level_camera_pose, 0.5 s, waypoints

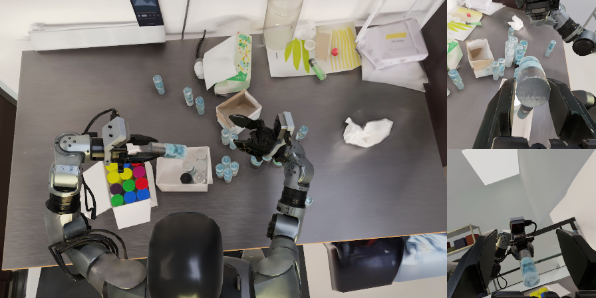R 23 751 274, -77 -62 12, -14 35 93, 60. L -154 785 243, 91 39 12, 20 -17 -97, 30. Camera 1050, 0 96 30, 100 0 0
R506688319423438512486535593060 L461696311591539512520483403030

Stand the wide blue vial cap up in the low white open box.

R508687319423437512486534593060 L463706312560580504517492402018
